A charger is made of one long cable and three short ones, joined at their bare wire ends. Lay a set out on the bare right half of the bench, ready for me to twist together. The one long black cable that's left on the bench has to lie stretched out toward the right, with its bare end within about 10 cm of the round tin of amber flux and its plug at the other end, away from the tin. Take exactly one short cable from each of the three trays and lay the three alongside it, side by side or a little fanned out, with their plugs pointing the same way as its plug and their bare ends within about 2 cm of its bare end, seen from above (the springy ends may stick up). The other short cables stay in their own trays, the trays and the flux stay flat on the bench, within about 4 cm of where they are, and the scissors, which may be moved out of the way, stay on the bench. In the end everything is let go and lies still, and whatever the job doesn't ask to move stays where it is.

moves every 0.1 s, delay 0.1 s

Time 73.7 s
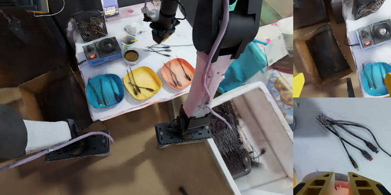C566 R524618367500600503570498571015 L429562330493588546599500515094

R511531495494471498500
R511531495494473498500
R510532496495474498500
R509534495495482499500
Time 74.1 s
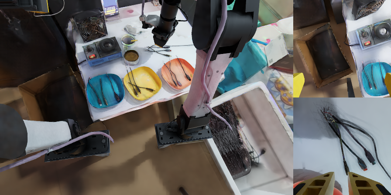C566 R525622368500600503548498588015 L429562330493588546599500515094

R509535493495489499500
R509534492494495499500
R508528492494498499500
R508526492495500499500
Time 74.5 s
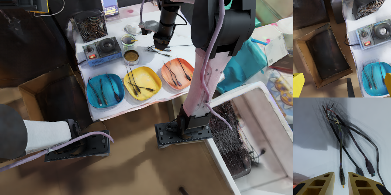C566 R525627368500600502536498593015 L429562330493588546599500515094

R508525493495501499500
R508526492495501499500
R508527492495501499500
R508527491495501499500
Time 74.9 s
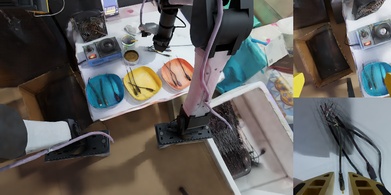C566 R525630369500600503536497593015 L429562330493588546599500515094

R508525491494501499500
R508522491494501499500
R508520492495501499500
R508518493495501499500
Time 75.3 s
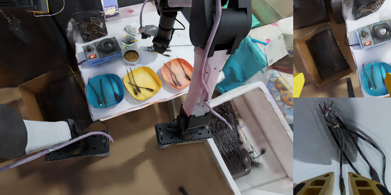C566 R525632368500600502536498593015 L429562330493588546599500515094

R508518492495501499500
R508518492495501499500
R506515493496501499500
R503508496
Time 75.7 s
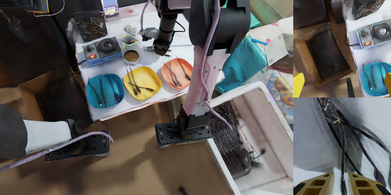C566 R527635367501600499537501593015 L429562330493588546599500515094

R501503499
hold
hold
R501501500500500500485
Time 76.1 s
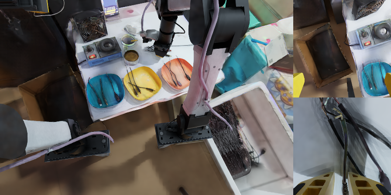C566 R527636366501600498537501593015 L429562330493588546599500515094

R501501500500500500485
hold
hold
hold
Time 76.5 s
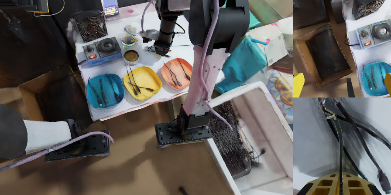C566 R527636367501600499537501593002 L429562330493588546599500515094

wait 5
R501500501500494500499
R501498503500488500499
R501498505500483500499
R501498507500481500499
R501498507500486500499
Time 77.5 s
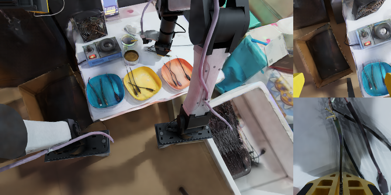C566 R527636367501600498526501596002 L429562330493588546599500515094

R500498507500491500499
R500498506500496500499
R499498506
R499498506
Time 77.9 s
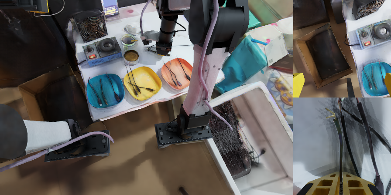C566 R528636367501600498517502598002 L429562330493588546599500515094

R499498506
R499498506
R499498505
R499498503
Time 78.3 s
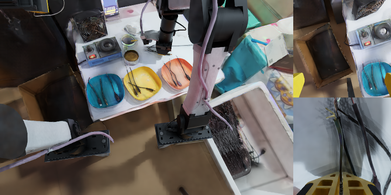C566 R528636368501600498517502599002 L429562330493588546599500515094

R499498502
R499498501
R499498501
R499499501
R499499501
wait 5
R500499501501499500514
R500499500501499500509
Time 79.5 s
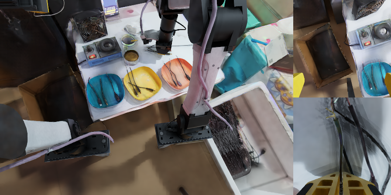C566 R528636369501600498517502599003 L429562330493588546599500515094

R500499499500500500505
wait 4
R499491504502500501500
R498482508504500501500
R497464508504500501500
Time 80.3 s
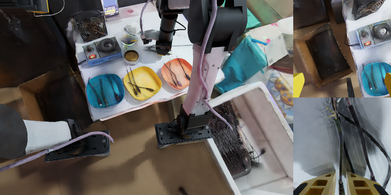C566 R528636369501600499517501599011 L429562330493588546599500515094

R497448504504500501500
R497440502504500501500
R497437501505500501500
R497440499504500501529
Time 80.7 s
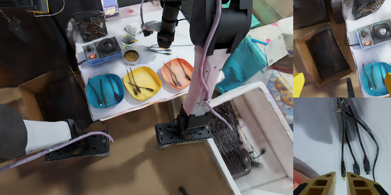C566 R528623369502600497517503599011 L429562330493588546599500515094

R497444498502500500529
R497461500503500501514
R496477503504500501500
R497489500
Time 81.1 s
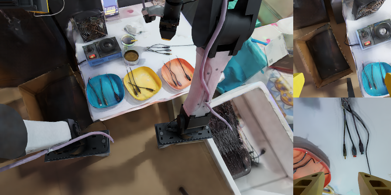C566 R528609368502600497517503599039 L429562330493588546599500515094

R497491499
R497491499
R497492499
R497492499
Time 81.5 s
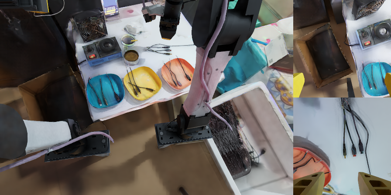C566 R528608368502600497517503599039 L429562330493588546599500515094

R497493499
R498494500
R499497500
hold
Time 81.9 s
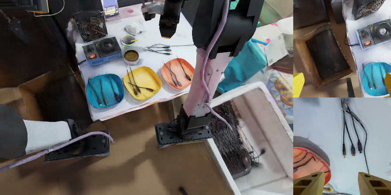C566 R527607368501600499516501599039 L429562330493588546599500515094

hold
hold
hold
hold
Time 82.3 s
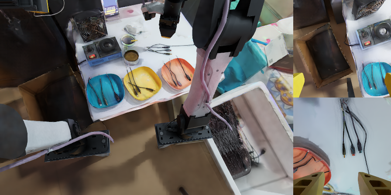C566 R527606368501600499517501599039 L429562330493588546599500515094

hold
hold
hold
hold
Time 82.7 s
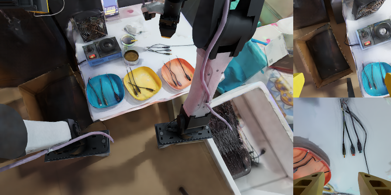C566 R527606368501600499517501599039 L429562330493588546599500515094

hold
hold
hold
hold
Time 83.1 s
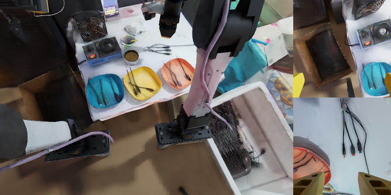C566 R527606368501600499517501599039 L429562330493588546599500515094

done
